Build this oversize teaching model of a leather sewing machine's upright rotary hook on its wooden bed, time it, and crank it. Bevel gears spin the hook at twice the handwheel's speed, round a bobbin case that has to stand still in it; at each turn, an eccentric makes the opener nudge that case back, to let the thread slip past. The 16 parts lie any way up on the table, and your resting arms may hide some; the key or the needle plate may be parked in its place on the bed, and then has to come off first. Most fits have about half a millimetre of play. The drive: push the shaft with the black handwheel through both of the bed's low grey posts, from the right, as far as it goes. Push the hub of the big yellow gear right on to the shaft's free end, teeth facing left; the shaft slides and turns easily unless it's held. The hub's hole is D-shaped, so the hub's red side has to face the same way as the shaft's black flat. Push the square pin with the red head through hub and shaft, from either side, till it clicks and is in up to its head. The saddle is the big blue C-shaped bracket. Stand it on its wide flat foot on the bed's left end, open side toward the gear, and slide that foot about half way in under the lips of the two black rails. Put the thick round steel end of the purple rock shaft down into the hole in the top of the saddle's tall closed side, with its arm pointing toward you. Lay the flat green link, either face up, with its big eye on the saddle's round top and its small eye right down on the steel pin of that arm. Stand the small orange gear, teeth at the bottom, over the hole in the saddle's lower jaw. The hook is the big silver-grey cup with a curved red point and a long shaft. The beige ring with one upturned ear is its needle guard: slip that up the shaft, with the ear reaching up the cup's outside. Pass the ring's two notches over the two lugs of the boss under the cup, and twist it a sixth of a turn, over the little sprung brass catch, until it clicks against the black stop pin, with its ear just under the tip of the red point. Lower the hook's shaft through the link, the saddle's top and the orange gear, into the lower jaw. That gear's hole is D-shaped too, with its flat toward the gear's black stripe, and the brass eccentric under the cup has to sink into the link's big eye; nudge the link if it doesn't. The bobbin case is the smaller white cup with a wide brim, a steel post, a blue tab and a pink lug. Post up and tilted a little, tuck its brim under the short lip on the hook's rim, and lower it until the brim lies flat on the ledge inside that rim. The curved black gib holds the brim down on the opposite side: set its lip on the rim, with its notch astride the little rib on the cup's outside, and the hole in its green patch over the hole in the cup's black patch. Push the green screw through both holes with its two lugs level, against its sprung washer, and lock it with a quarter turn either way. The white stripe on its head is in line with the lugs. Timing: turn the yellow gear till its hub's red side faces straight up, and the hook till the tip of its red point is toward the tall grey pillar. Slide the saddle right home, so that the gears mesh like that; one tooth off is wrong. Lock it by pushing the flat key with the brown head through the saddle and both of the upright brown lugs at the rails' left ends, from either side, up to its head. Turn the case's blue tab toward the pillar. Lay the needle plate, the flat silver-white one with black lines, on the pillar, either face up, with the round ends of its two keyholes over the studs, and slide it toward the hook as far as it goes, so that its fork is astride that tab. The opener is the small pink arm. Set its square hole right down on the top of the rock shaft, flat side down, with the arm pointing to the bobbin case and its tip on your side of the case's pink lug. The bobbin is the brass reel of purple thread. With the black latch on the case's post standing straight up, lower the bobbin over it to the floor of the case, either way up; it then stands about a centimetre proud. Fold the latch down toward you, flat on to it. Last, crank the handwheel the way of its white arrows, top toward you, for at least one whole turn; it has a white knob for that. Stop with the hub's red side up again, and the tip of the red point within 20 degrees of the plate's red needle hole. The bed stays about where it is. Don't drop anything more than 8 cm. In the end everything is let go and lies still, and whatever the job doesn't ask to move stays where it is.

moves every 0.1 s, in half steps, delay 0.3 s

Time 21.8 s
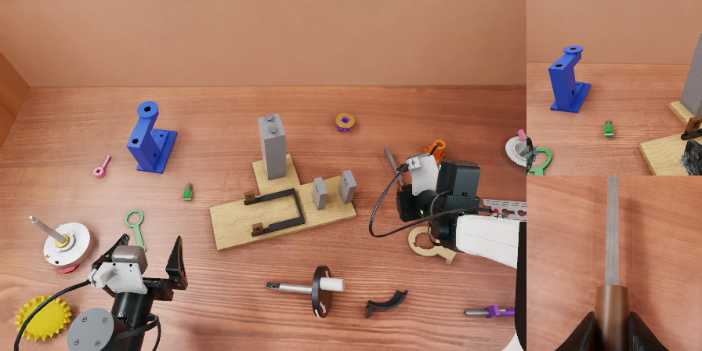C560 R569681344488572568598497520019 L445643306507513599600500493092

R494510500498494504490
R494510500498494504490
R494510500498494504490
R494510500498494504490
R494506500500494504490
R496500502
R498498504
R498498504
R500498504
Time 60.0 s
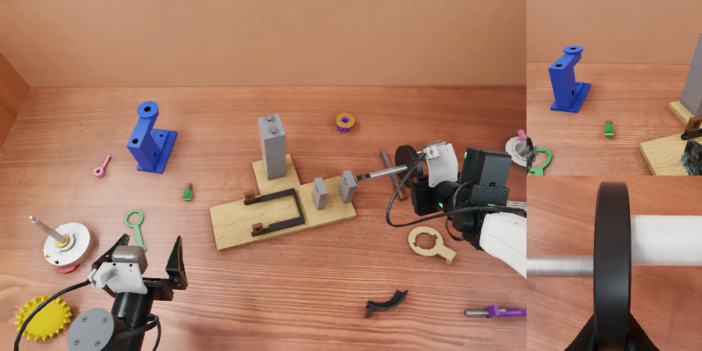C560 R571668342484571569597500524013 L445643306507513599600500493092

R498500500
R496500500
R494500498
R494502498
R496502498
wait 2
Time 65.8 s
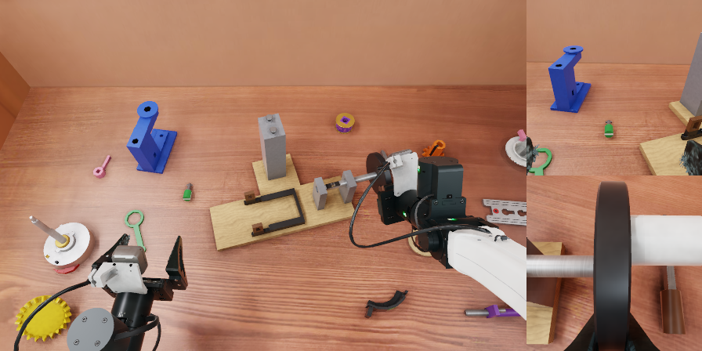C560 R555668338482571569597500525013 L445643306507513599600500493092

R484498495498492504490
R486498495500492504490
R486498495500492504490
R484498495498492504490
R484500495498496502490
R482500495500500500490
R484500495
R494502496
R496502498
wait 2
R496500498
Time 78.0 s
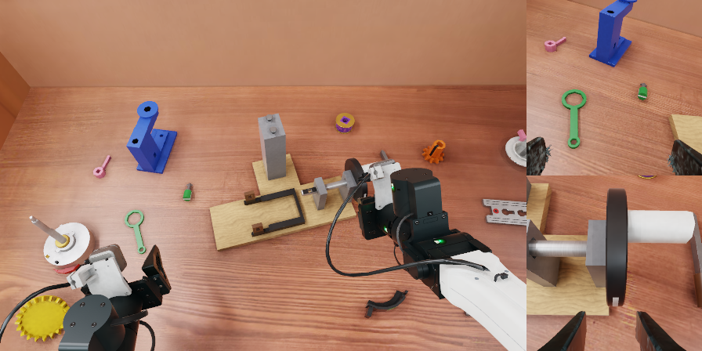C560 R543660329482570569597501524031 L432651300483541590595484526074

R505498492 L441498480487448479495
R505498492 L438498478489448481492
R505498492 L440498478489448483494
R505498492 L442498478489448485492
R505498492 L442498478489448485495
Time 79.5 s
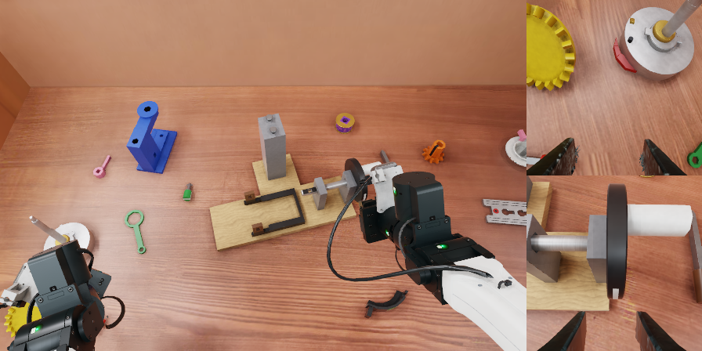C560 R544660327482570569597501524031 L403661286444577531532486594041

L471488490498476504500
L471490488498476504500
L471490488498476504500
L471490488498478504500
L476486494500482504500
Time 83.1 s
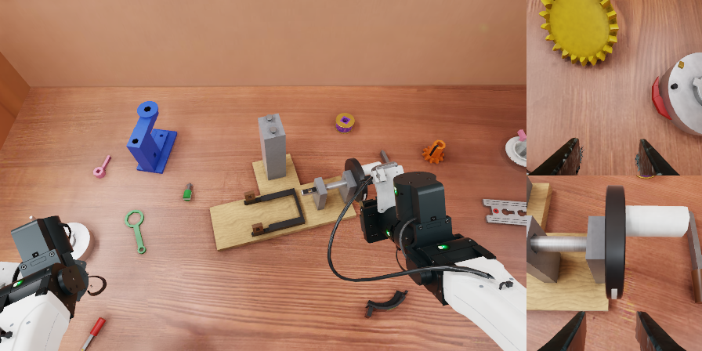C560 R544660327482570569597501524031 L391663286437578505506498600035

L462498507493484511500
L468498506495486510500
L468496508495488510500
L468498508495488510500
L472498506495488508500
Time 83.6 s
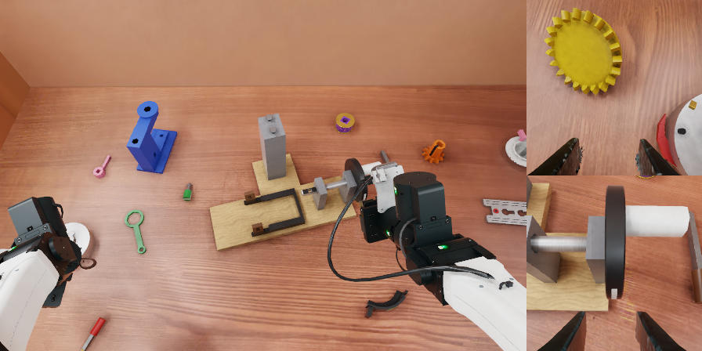C560 R544660327482570569597501524031 L383663289433574494495504600035

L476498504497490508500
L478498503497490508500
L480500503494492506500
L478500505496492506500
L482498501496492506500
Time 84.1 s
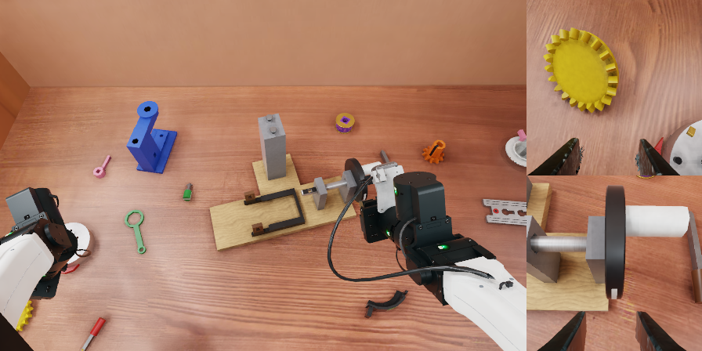C560 R544660327482570569597501524031 L378664291431571487489508599035

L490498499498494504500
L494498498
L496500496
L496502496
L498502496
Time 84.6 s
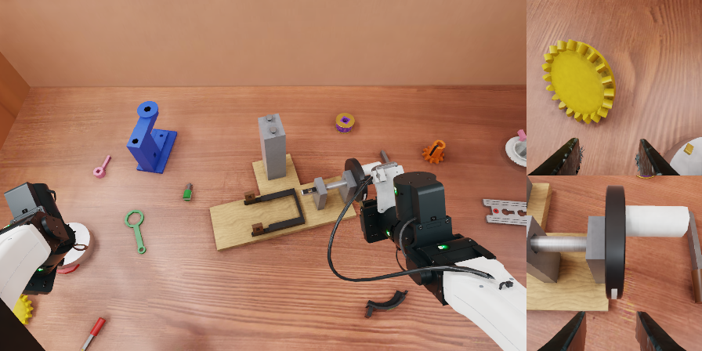C560 R544660327482570569597501524031 L376664292430569484486509599035

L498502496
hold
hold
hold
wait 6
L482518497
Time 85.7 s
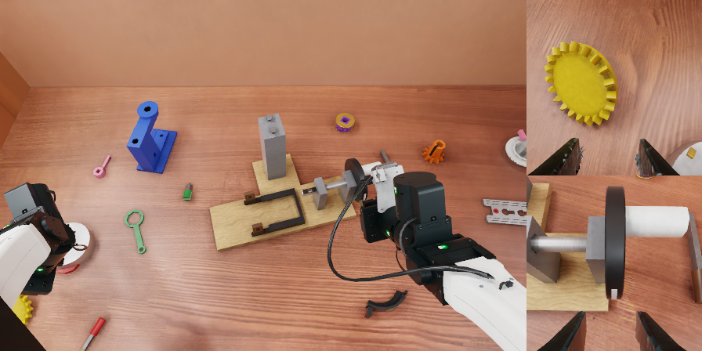C560 R544660327482570569597501524031 L375664291429569483485509598035

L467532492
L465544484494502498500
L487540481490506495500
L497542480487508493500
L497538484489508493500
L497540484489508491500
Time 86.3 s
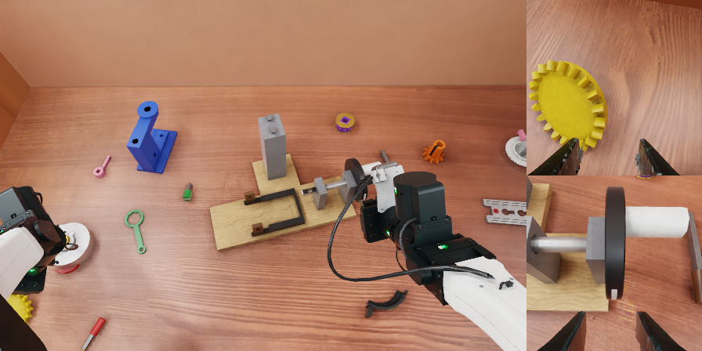C560 R544660327482570569597501524031 L368666291427566483481504598035

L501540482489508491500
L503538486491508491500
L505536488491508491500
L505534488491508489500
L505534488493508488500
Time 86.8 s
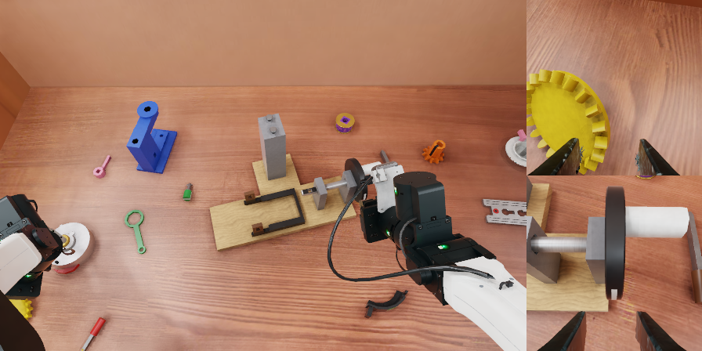C560 R544660327482570569597501524031 L364670290426565482481505598035

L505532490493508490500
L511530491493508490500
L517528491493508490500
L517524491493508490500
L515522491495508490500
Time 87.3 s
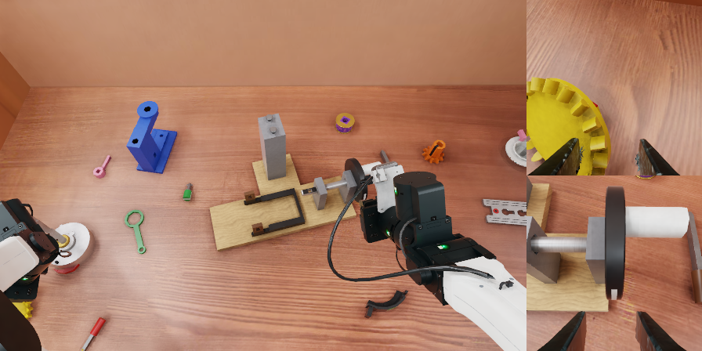C560 R544660327482570569597501524031 L362672290426565482481506598035

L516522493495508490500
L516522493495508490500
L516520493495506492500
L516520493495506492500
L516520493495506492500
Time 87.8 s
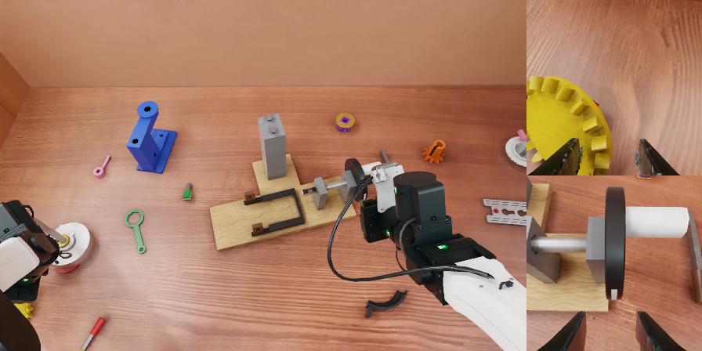C560 R544660327482570569597501524031 L362672289427566482482507598035

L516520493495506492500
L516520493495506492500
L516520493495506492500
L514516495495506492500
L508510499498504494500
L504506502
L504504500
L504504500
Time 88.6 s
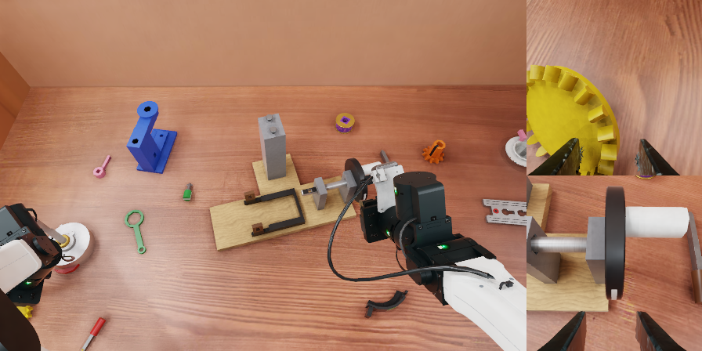C560 R544660327482570569597501524031 L364674288428567482484509598035

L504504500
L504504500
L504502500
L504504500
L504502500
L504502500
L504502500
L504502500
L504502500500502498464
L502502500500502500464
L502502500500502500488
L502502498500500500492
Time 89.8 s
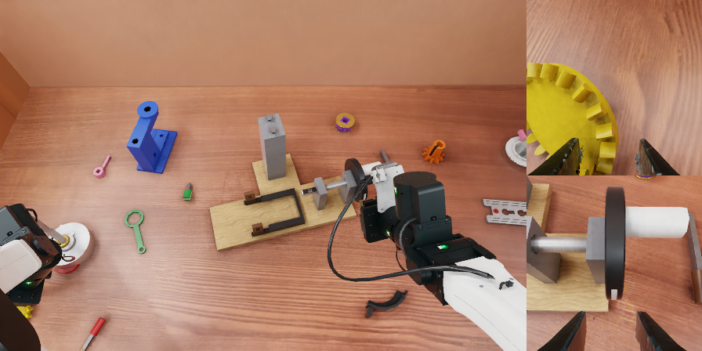C560 R544660327482570569597501524031 L364675289429568483484509598012

L502502498500500500492
L502502498500500500492
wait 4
R504490506491506509500 L506472502500502500492
R509478513481514519500 L510444503500504498492
R507472520476520528500 L525422512508512497492
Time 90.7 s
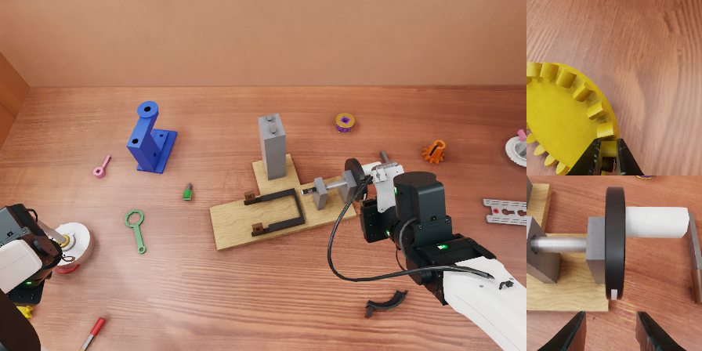C560 R544660327482570569597501524031 L364675289428568483485509598008

R501476518476520532500 L528402532520518503492
R497486510480516529500 L525406542524518504492
R495488508480516527505 L535416540522522501492
R494490506478516528505 L545422537520524499492
R497488508478516528500 L551414541524528498492
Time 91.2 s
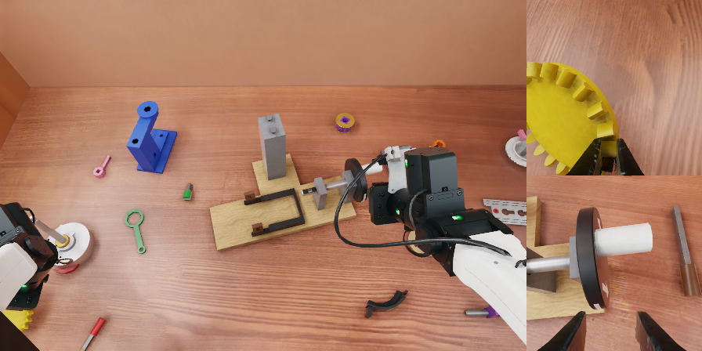C560 R547654331483576562598513511031 L370665287431572488491508599008

R497486510478518528500 L553410543524528496492
R497486510478518528500 L555412540524528496492
R495488510480518527500 L553408545526530496492
R497488508478518528500 L553398549528530496492
R497490508478520528500 L555396548528530496492
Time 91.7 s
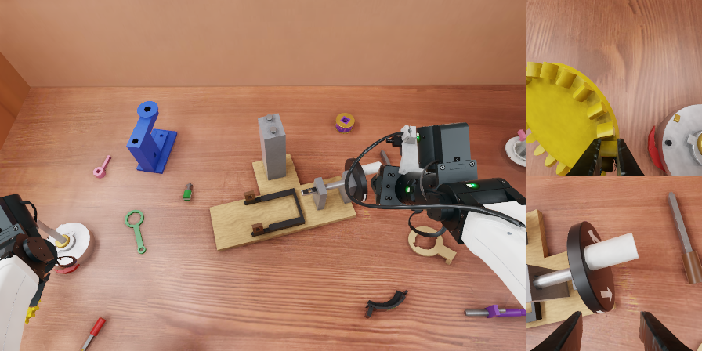C560 R549650334479582554596526497036 L382656290436577504507501600008

R497488510478520528500 L555400548528530496492
R495488510476522528500 L559408546530532494492
R495488510474522530500 L565412544530534494492
R495492510480520525500 L559422540526532494492
R497494510478522528500 L565426540526534492492
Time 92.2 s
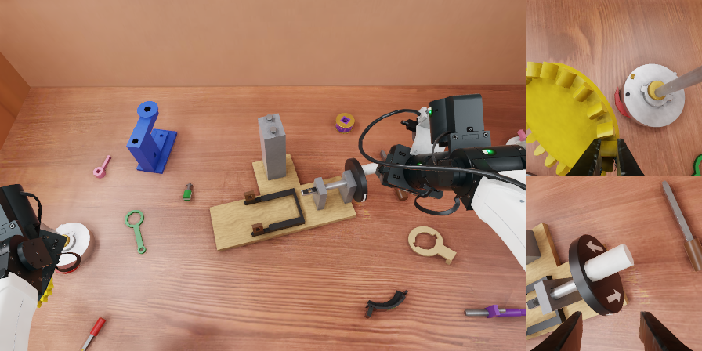C560 R551646336475585546591537480036 L394643295444580523525489596008

R497494508474524528500 L573430541527536490492
R495496508478520524500 L561438536524530492492
R495498510478522526500 L567440536526532492492
R497498510474524528500 L576446535525536490492
R497502508478520524500 L562450528524530492492
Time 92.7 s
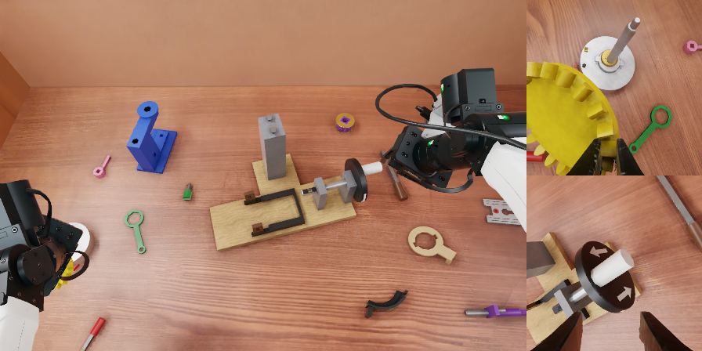C560 R553642339470587538581545462036 L407636300457580542543477587008

R497506510476522526500 L566456528523532490492
R495508508472524528500 L576464531523536488492
R495508508478520524500 L564468526519532491492
R495514508476522526500 L570476523519534489492
R495516508472526528500 L578484525519538489492
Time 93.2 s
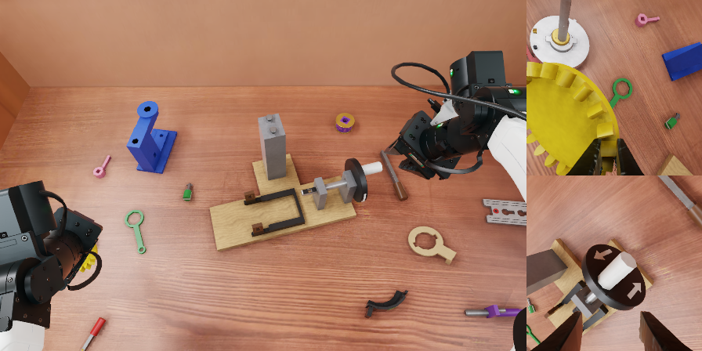C560 R554641342464588531569547445036 L420632305472577557557465575008

R495516508478520524500 L565484520515532491492
R497530508476524524500 L571482517515534489492
R497538508472526528500 L580480523519538487492
R494532504476520524500 L565480518517532489492
R496550504472524524506 L571482515515536489492
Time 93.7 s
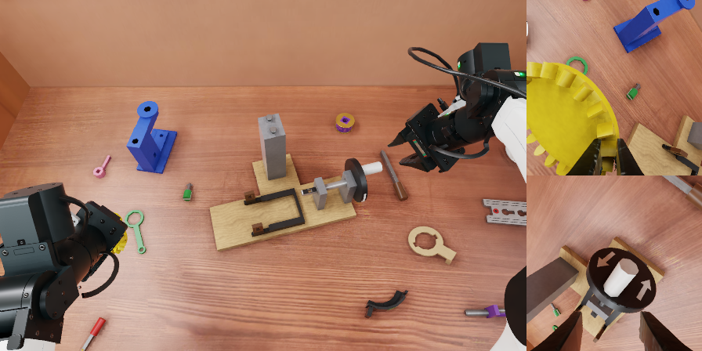C560 R556643345458587526555547430036 L431632309489574567567456560008

R495564508470526526506 L581480519517540487492
R497582512464530530507 L598480522519548485492
R501594514464534530505 L604480521519550485492
R497564510474524524500 L606484521519552485492
R490530501483514517500 L605486519517552483492
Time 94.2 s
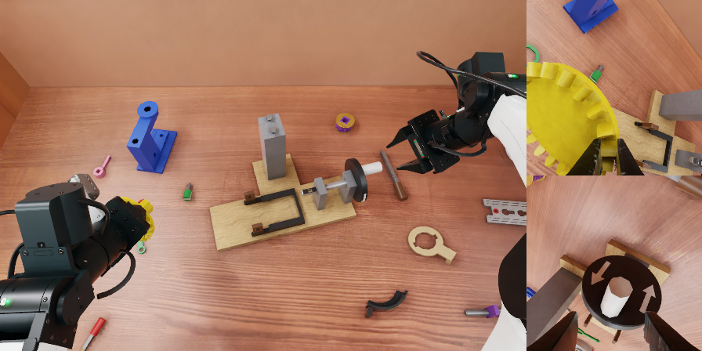C560 R558653347451585519537540416044 L445631314510567574575446539008

R486510495491506513500 L603486515515552483492
R486506495495504510500 L603484515515554483492
R488506495495502508500 L605482513517554483492
R490508495494502506500 L605484511517556485492
R490508495494502506500 L607488507515556485492
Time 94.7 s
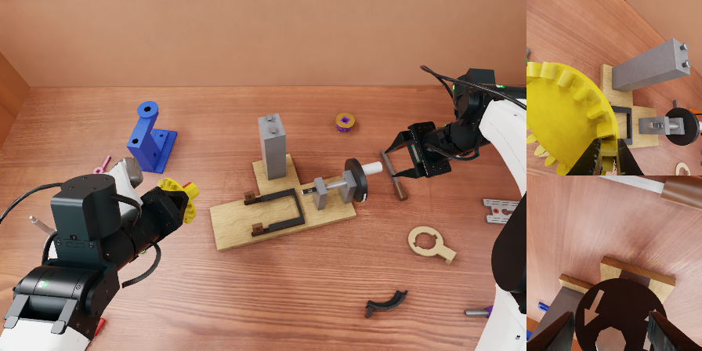C560 R558660349447583516525534409046 L463631320538557573576436510008

R490508495494502506500 L605492507515556485492
R490508495494500506500 L601508505515554485492
R490508495494500506500 L594522502515552485492
R490508495496500506500 L576522495509542487492
R490508495494500506500 L555536488505534490492
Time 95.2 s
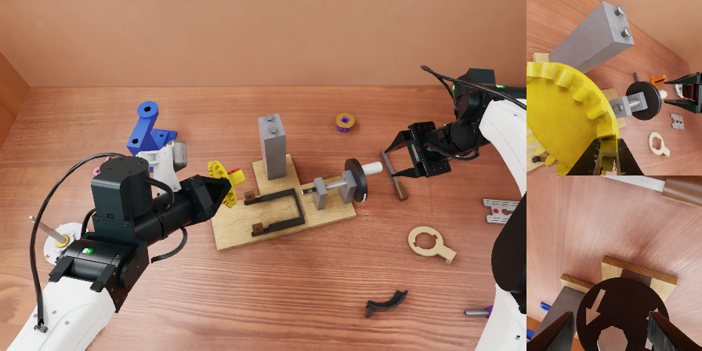C560 R558660349447583517525534409046 L482632326564545563569430481008

R490508495494500506500 L544544491507526491492
R490508495494500506500 L538560491508522493492
R490508495494500506500 L529568488502518496492
R490508495494500506500 L521560489502514498492
R490508495494500506500 L517544491502512498492
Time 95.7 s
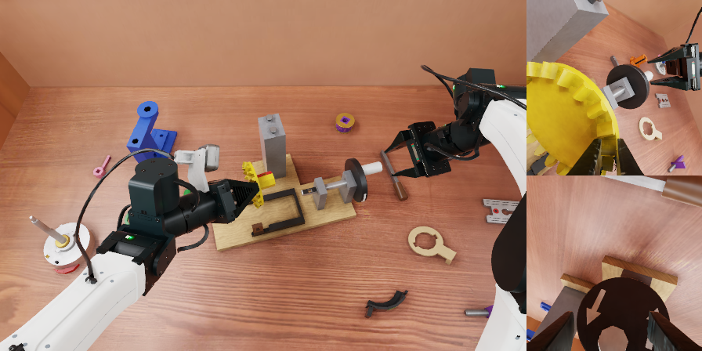C560 R558660349447583517525534409046 L491644327576538553560428466008

R489508493494500506500 L518532493504510498492
R490508495496500506500 L518522493506510496492
R492508497 L516510493504508496492
R494510494 L522508495500508498492
R493510492 L524506496500506498492
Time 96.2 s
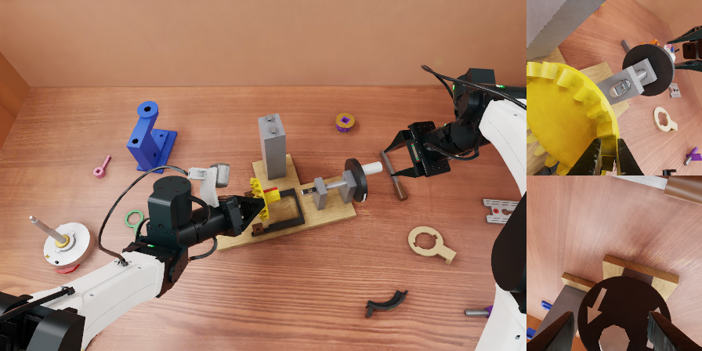C560 R558660349446582517524534409046 L492656327577538551559428464008

R493510492 L526504500
R495510492 L526496504
R495510492 L526494506
R495510492 L525494508
R495510492 L521490511
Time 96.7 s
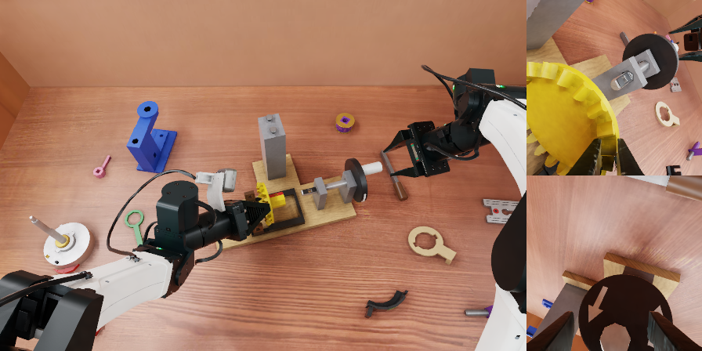C560 R558660349445582517524534409046 L495659325579539548558427463009

R495510492 L517486511
R495510492 L515480511
R495510492 L515478511506502496492
R498510494 L513478511506502496492
R498510494 L513478511506502496492
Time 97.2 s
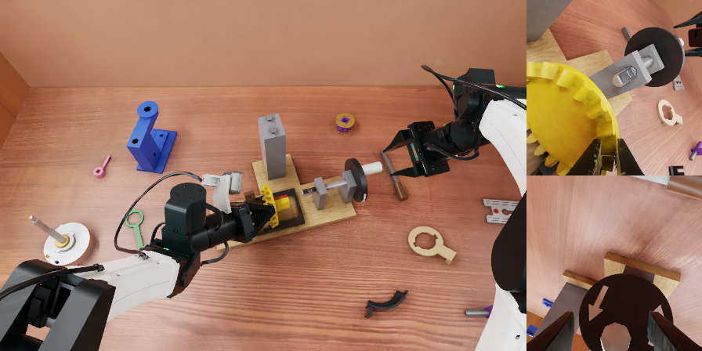C560 R558659349445582517524534409046 L496661325578540548559427464009

R498508494 L513476511506502496492
R498506494 L515476509506502496492
R498504494 L515476511506502496492
R498504496 L513476511506502496492
R498504496 L513476511506502496492
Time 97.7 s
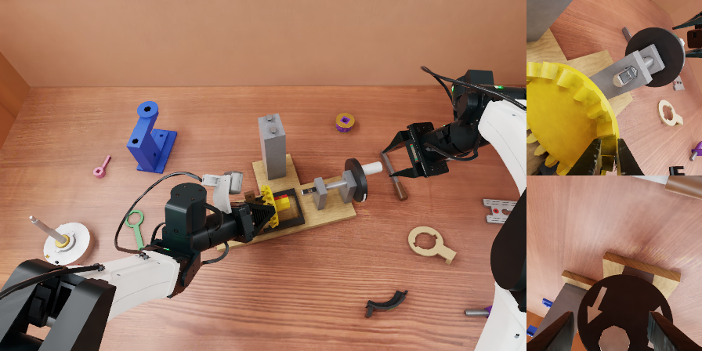C560 R557660349445582516523534409046 L497661325578540548559427464009

R498504496 L513476511506502496492
R500504496 L513476511506502496492
R500504496 L513476511506502496492
R498504496 L513476511506502496492
R498504496 L511478511506500496492
R498504496 L507484508
R500504496 L504492504
R500504496 L502494504
R498504496 L500494504
R498504496 L500494504
R500504496 L500494504
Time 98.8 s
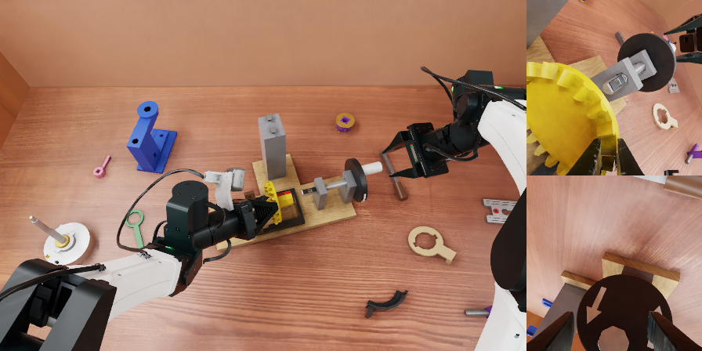C560 R557660349445582516523534409046 L498659326579537548557427463009

R500502496 L500494504
R500502496 L500494504
R498502496 L500496504
R498502496 L500496504
R498502496 L500496502
L500496502
R485500493486498501500 L500496502
R471498492472498504500 L500496502
R476494506482498503500 L500496502
R471488518494498500500 L500496502
R473482512500498500500 L500496502
R473480510500500500500
R474484508498500500500
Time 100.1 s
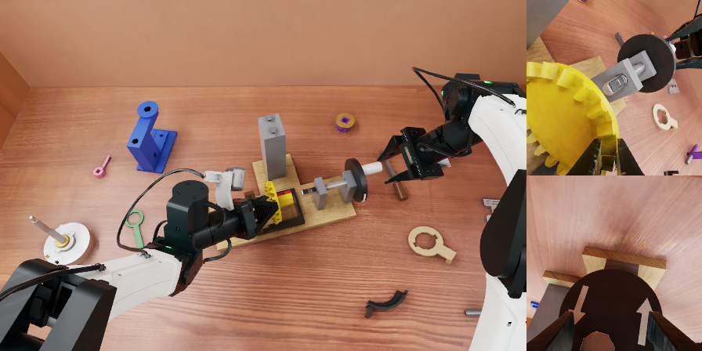C560 R554663346443582503523520405046 L498659326579537548557427463009

R483484509
R485486511
R483486509
R478488507
R478486505
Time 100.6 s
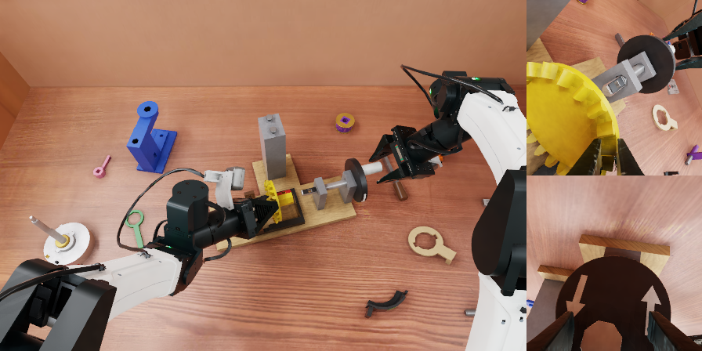C560 R550662345442582500523516404046 L498659327579537549557427463009

R484488505
R490488505
R494486504
R494486504506498500500
R494486504506498500500
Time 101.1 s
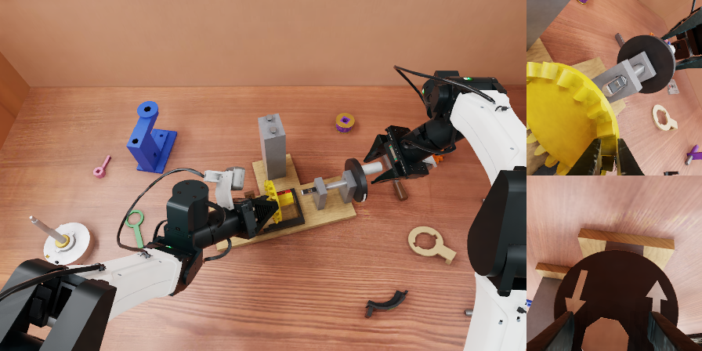C560 R548662345442582499523515404046 L498659327579537549557427463009

R494486504506498500500
R494486504506498500500
R494486504506498500500
R494486504506498500500
R496486504506498500500
R496486504506500500500
R498488504
R500488502
R500486500
